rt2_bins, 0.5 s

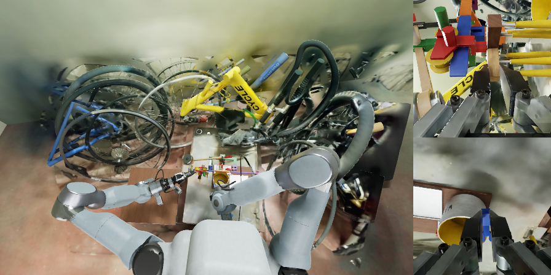R 274 -1 148, 26 7 -96, -23 97 1, 9. L 383 125 176, 44 -90 2, 3 0 -100, 12. Camera 79 34 1187, 46 3 -89, 5 -100 -1

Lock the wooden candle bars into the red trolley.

0 142 149 140 130 108 171 255 128 128 128 128 128 128 255
